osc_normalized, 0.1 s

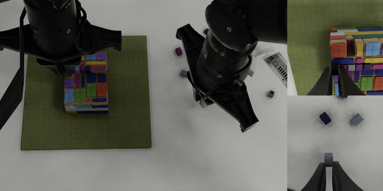R 257 -116 47, 1 2 -100, -88 -47 -1, 6. L 301 88 67, -2 0 -100, -1 -100 0, 6. Camera -22 14 680, 41 -6 -91, -4 -100 4

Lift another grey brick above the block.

[0.000, 0.000, 0.000, 0.000, 0.000, 0.000, 0.98, 0.000, -0.003, -0.001, 0.000, 0.000, 0.000, 0.93]
